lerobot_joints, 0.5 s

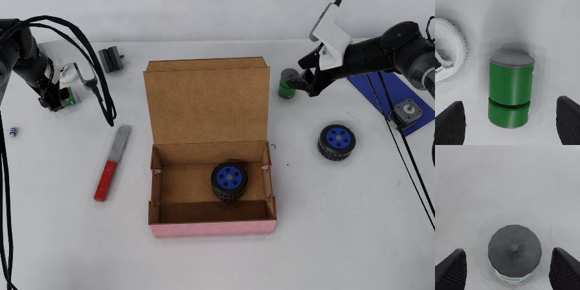R joints 1 131 -101 53 52 -89, 526 -150 80, 35 62 -70, 86 -50 0, 52. L joints 5 122 -99 2 53 64, 495 351 79, 32 9 -94, -83 -46 -32, 58. Camera 5 1 706, 49 2 -87, 1 -100 -2
{"right_j1.pos": 1.5, "right_j2.pos": 130.8, "right_j3.pos": -100.8, "right_j4.pos": 53.4, "right_j5.pos": 51.7, "right_j6.pos": -89.2, "right_grip.pos": 59, "left_j1.pos": 4.5, "left_j2.pos": 121.5, "left_j3.pos": -98.6, "left_j4.pos": 1.8, "left_j5.pos": 52.8, "left_j6.pos": 64.1, "left_grip.pos": 66}

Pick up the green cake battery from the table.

{"right_j1.pos": 1.5, "right_j2.pos": 130.8, "right_j3.pos": -100.8, "right_j4.pos": 53.4, "right_j5.pos": 51.7, "right_j6.pos": -89.2, "right_grip.pos": 60, "left_j1.pos": 5.7, "left_j2.pos": 125.9, "left_j3.pos": -109.0, "left_j4.pos": 3.1, "left_j5.pos": 63.6, "left_j6.pos": 69.1, "left_grip.pos": 66}
